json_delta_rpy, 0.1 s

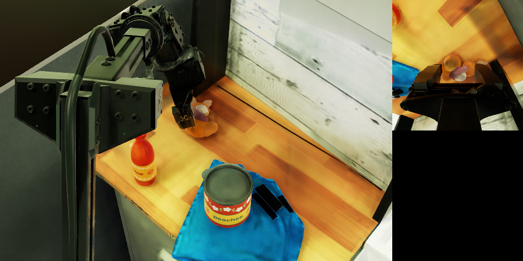R 374 195 47, 18 -19 -97, 71 71 0, 48. Camera -17 -142 621, 49 40 -77, 63 -77 0

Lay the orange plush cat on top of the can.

{"arm": {"position": {"x": -0.2, "y": -0.1, "z": -1.1}, "rotation": {"roll": -0.1, "pitch": 0.1, "yaw": 0.5}, "grip": 0.85}}
